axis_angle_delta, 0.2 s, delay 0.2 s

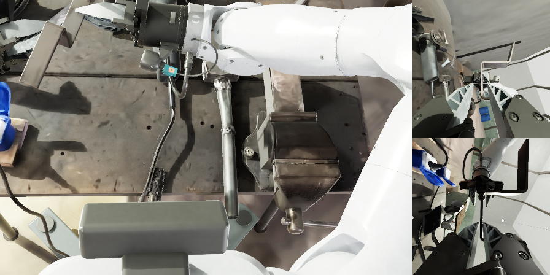R 438 98 275, 12 99 8, -22 -5 97, 5. L 406 144 267, 39 -92 3, -22 -6 97, 26. Camera -8 7 847, 39 -13 -91, -5 -99 12

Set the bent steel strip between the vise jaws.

right position: 0.0 0.0 0.0; gripper: 0.0
left position: 0.6 -1.8 0.2; rotation: -0.86 -0.06 -0.51 0.5; gripper: 0.0
